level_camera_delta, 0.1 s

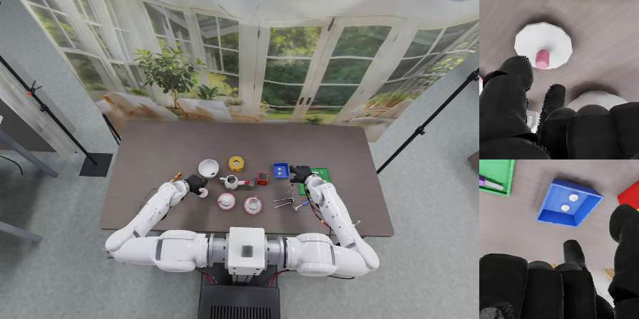R 312 1276 617, -64 76 8, -12 0 -99, 38, tips 4 -117 198, 9 -170 194, -3 -123 118, 10 -123 107, 24 -121 99. L -186 1352 567, 39 90 -18, 19 12 97, 27, tips -22 122 197, -21 158 195, -28 122 116, -12 121 111, 6 120 103. Camera 1408, 2 87 49, 100 -2 0

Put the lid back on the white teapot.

R500500500500500500502t500500500i500500500 L504499501501501499501
